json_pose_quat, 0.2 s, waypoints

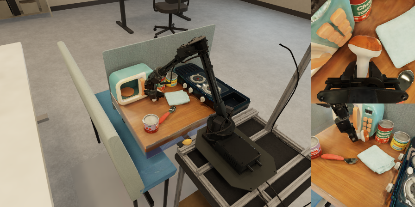R 356 72 41, 26 -25 -93, -69 -72 0, 21. Camera -306 438 664, 66 -37 -66, -49 -87 0
{"arm": {"position": [0.356, 0.072, 0.041], "rotation": [0.070, 0.912, -0.366, 0.170], "gripper": 0.021}}

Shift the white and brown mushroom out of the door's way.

{"arm": {"position": [0.349, 0.066, 0.038], "rotation": [0.042, 0.954, -0.235, 0.179], "gripper": 0.010}}
